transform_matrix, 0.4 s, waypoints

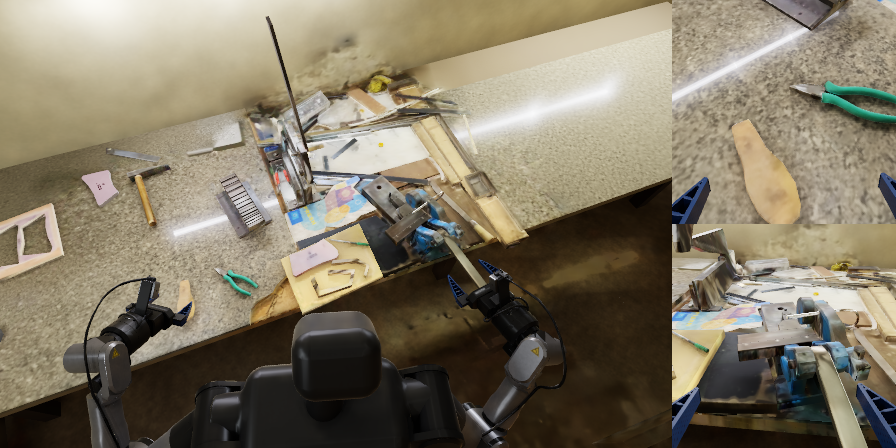R 345 -415 203, 89 37 -26, 38 -92 2, 101. L 338 418 155, 72 -26 -64, -31 -95 5, 101. Camera -106 -23 1255, 52 -3 -86, -7 -100 -1
right matrix: 0.229 0.383 0.895 0.345 0.115 -0.924 0.366 -0.415 0.967 0.019 -0.256 0.203; gripper: 0.101
left matrix: 0.622 -0.309 0.720 0.338 -0.166 -0.950 -0.265 0.418 0.766 0.045 -0.642 0.155; gripper: 0.101

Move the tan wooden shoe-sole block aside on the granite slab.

left matrix: 0.762 0.116 0.637 0.355 0.089 -0.993 0.075 0.427 0.642 0.000 -0.767 0.039
